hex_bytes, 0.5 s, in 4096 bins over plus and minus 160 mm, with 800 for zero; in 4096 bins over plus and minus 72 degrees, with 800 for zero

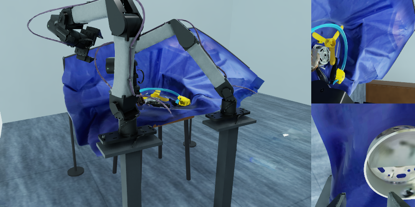R -107 354 1120, 4 100 -1, -27 3 96, 33. L -252 105 1136, 41 33 85, 32 -93 21, 89. Camera 421, 0 30 95, 100 0 0

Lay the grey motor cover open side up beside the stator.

8068017248037FE808A047FF8058007FB7FF801002
